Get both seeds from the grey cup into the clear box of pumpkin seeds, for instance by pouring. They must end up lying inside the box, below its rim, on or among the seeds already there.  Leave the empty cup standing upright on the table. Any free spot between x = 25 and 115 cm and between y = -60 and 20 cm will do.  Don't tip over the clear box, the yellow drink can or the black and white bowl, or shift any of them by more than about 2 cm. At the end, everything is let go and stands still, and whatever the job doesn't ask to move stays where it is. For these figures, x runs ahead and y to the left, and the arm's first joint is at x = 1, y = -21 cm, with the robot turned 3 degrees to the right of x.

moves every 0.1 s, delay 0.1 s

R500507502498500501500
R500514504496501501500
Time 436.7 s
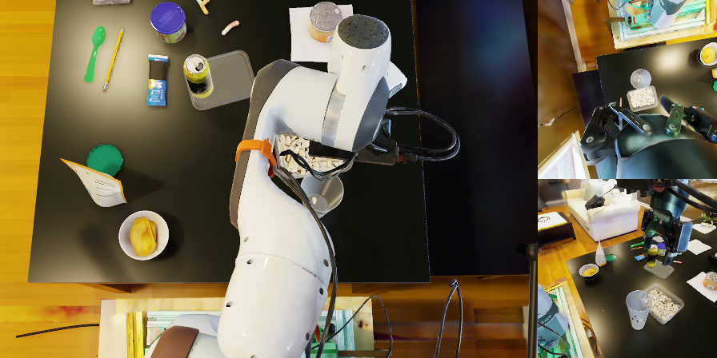C576 R543765331505598482401508514087e496684234

R500528509491502503500
R500538513488503504500
R500538515488503504500
R501540518486504504500
R501540520486504504500
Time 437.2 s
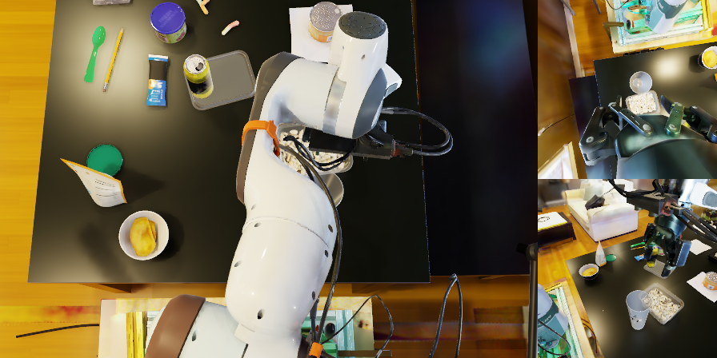C576 R543776332502596471401507514087e498684244

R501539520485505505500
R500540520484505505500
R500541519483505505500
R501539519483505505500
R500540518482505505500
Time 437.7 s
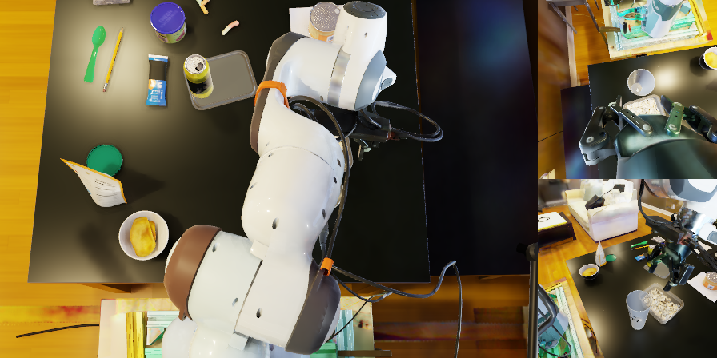C576 R543793337496589454401504516087e502688266

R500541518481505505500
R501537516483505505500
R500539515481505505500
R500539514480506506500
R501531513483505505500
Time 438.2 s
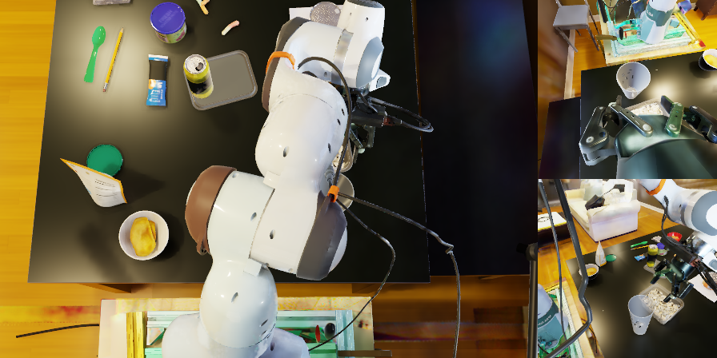C576 R542809340489576436402502519087e506699288

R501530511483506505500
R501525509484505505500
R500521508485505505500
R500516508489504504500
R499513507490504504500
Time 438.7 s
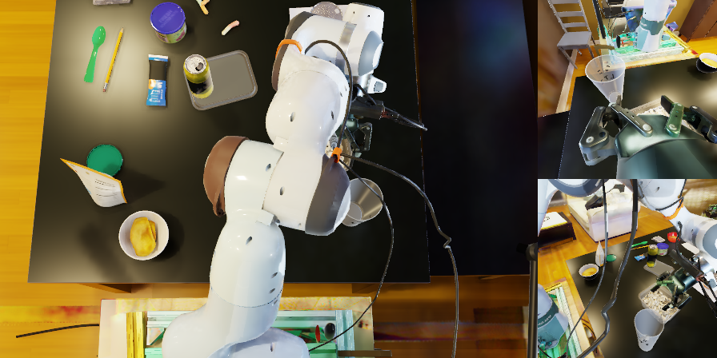C576 R542821340483560422403501523087e510715304

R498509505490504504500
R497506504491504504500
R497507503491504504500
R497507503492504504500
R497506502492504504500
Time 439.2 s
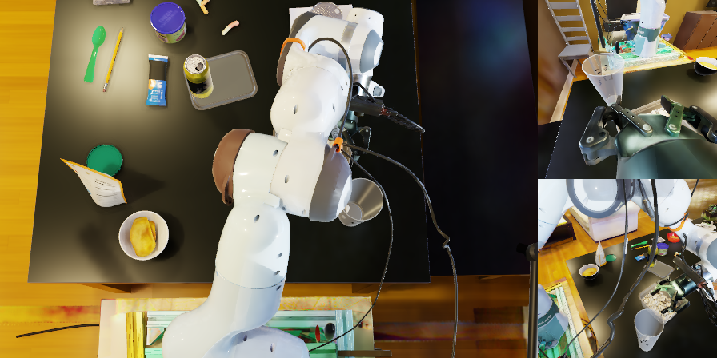C576 R542825339479550416403501525087e512725311

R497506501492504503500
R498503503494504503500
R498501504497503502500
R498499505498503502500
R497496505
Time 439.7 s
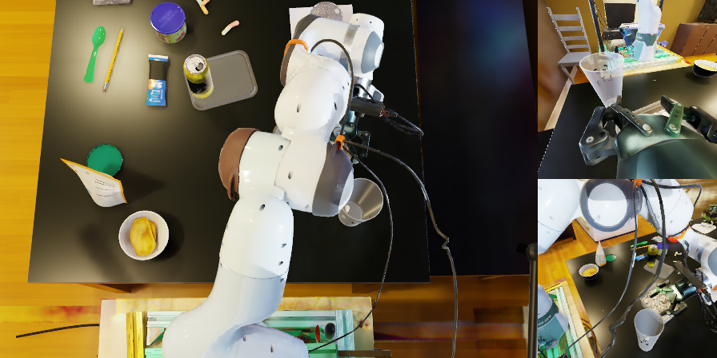C576 R542827338477543413404501526087e514732314

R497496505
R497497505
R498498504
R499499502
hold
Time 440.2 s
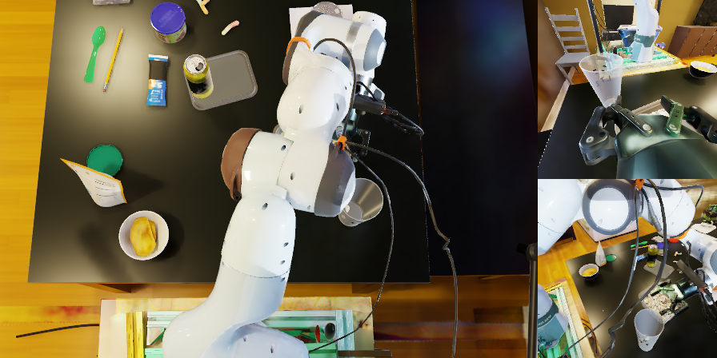C576 R541826339474542413404499528087e515733314

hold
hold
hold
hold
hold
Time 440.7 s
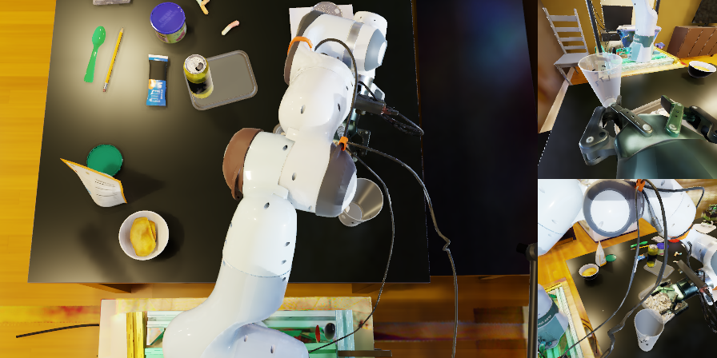C576 R541827340474541413404500529087e516734314

hold
R506500497
R513501495
R526503488
R538505483
R539506482
R542509478501497500500
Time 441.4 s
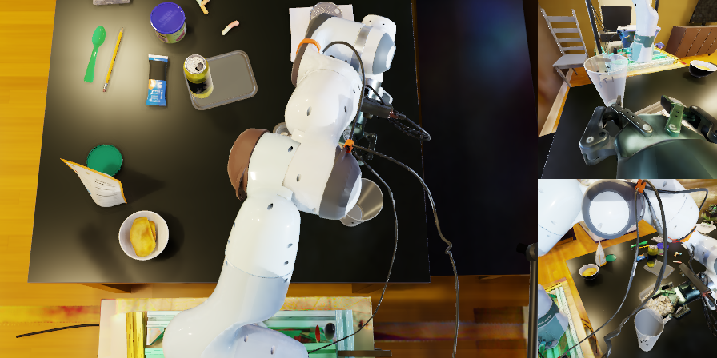C576 R546827337471541413405500531087e518734313

R543511476501496500500
R534510480501495499500
R526511478501495500500
R519511475501494500500
R513512473501494500500
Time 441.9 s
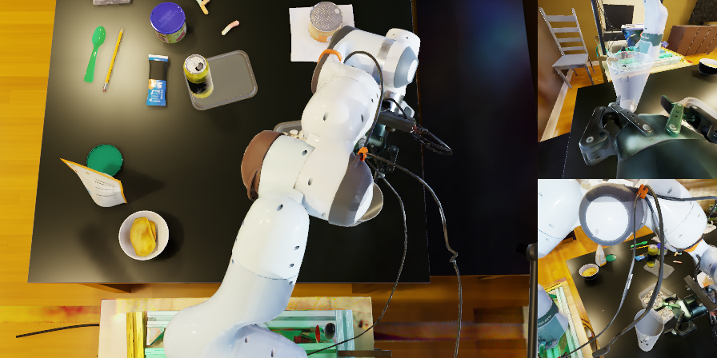C576 R556830331470541414406500533087e523735312

R508511471501494500500
R505508470501495500500
R503504472502495500500
R503501475502495500500
R503499477502495500500
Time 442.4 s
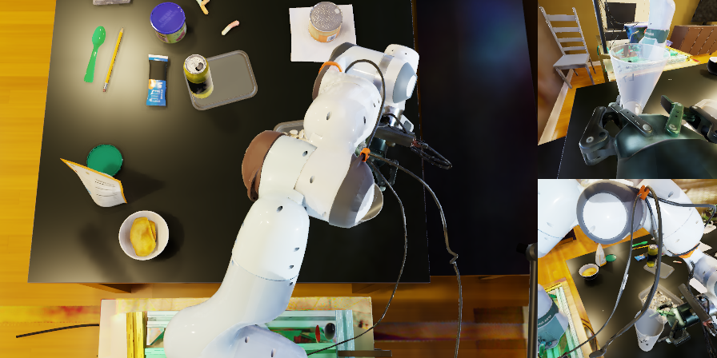C576 R557835324470540413405500532087e523734311

R503499479502495500500
R503499480502495500500
R504499481502495500500
R504499481502495499500
R504499482502495499500
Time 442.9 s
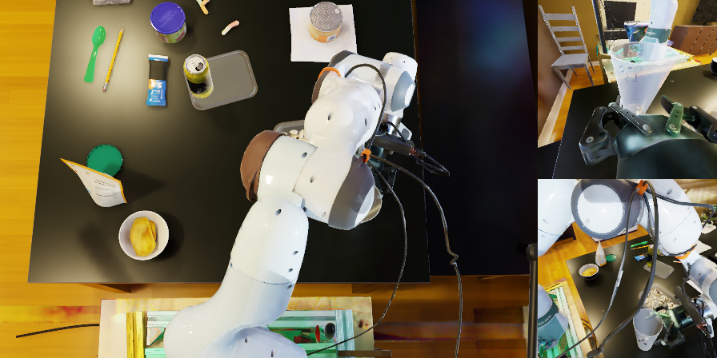C576 R556836321470540413405500533087e522731310

R505498484502495499500
R505497486502495499500
R506497488502495499500
R506496489502495499500
R507496490501495499500
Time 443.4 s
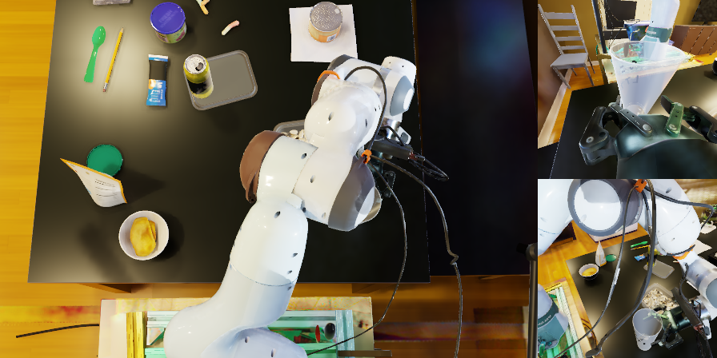C576 R555837319470541414405500533087e522730310

R507496490501495499500
R504496491501496500500
R501498492501497501500
R499499494
R499500496
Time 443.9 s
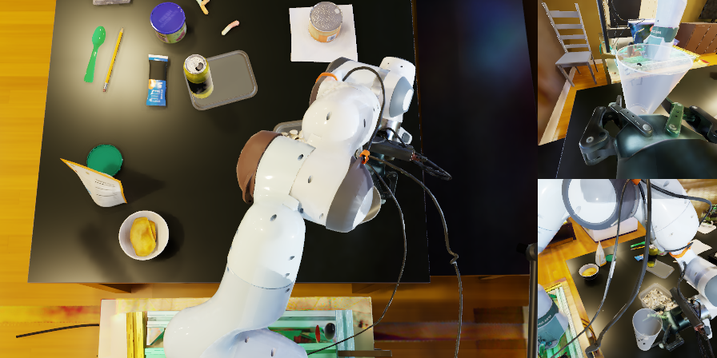C576 R557836317474542413404500529087e521727309

R500501498
hold
R501501501
R501501502
R501501502
R501501502
R501501502
R501501502
R501501502
R501501502
R501501502
R501501502
R501501501
hold
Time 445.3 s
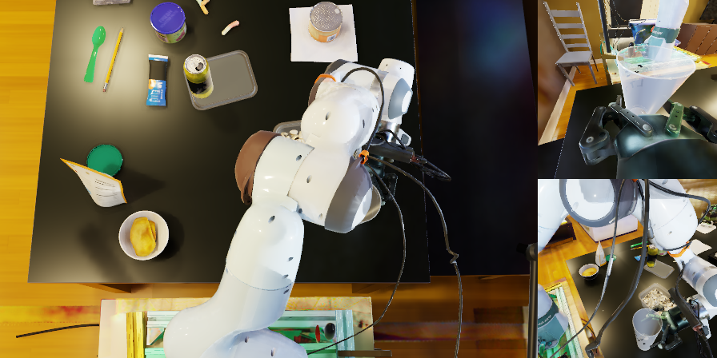C576 R557836316474542413404500528087e521726308

hold
hold
hold
hold
hold
R500499500499500500460
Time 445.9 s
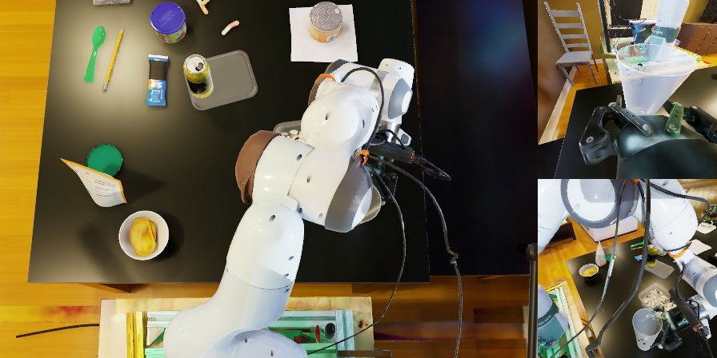C576 R557836316474542413404500528087e521727309

R499499500499500500460
R499499500499500500460
R499499499499500500460
R499499499499500500460
R499499499499500500460
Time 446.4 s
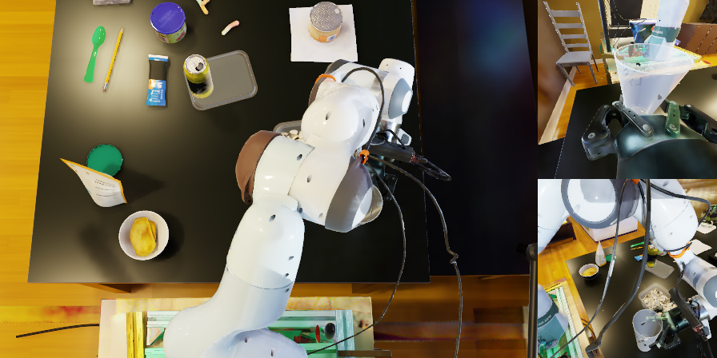C576 R557836316474542413404500528076e521727309

hold
R499492500
R500484501500500499490
R501474505503503494490
R501466507505505488490
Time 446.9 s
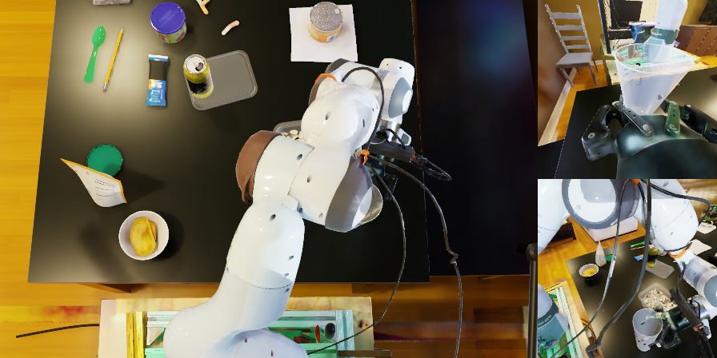C576 R557835316474541413404500528076e521726308

R501462510508508482490
R499462511509510479490
R497468512510510477490
R495476513511511476490
R494483515512511476490
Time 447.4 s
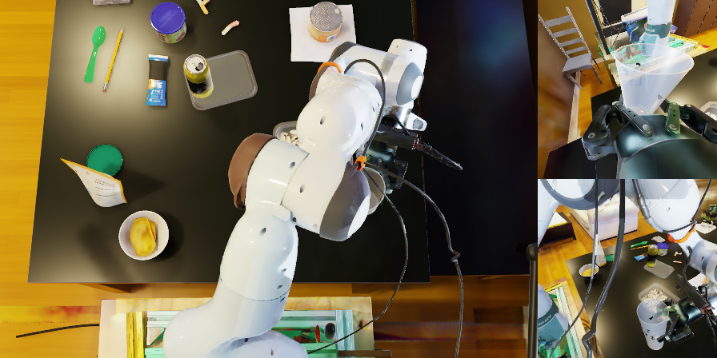C576 R561823322477552418409519537076e518718304

R494488517512512476490
R495491519512512477490
R496494521512512477490
R497497523512512477490
R497499524513512477490
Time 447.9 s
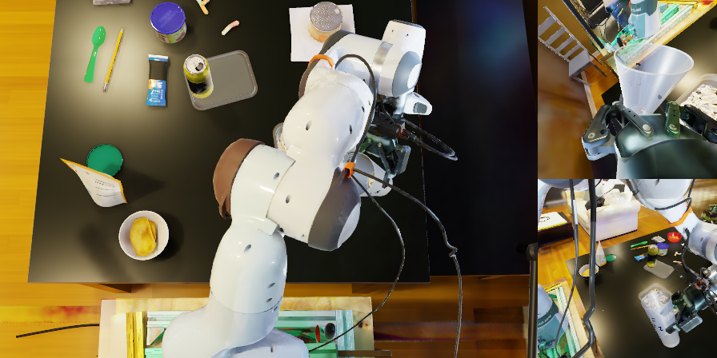C576 R563818331487567427423540550076e513710299

R498501525513512477490
R499502525512512477490
R500504525512512477490
R502505525512512477490
R503507524511511477490
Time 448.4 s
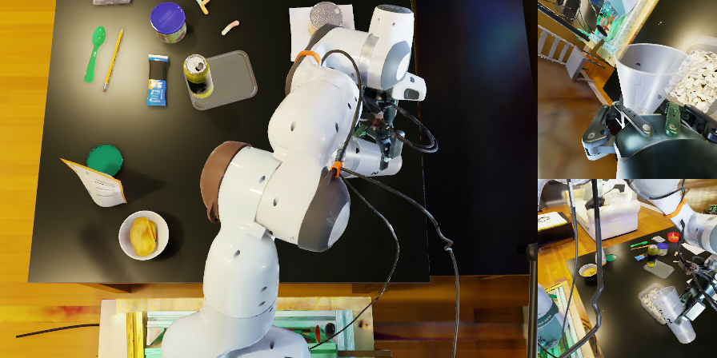C576 R565819343498578437445552566076e509708298

R503507521510509479490
R502506516508507483490
R502507512507506486490
R503507509506506488490
R503507507505505489490
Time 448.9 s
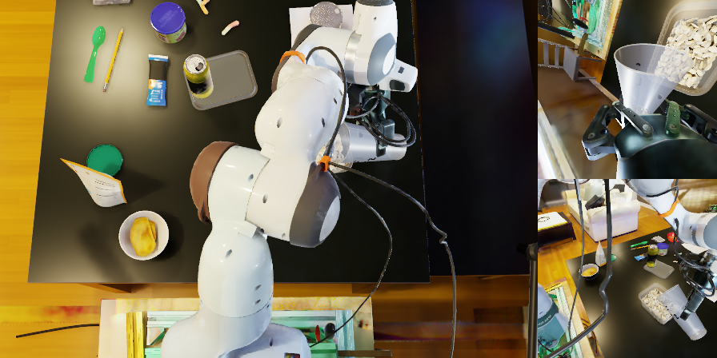C576 R566821352510582444465556575076e505708299

R503508507505504490490
R502507506505503491490
R502507506504503491490
R502507506504503491490
R501507504504502493490
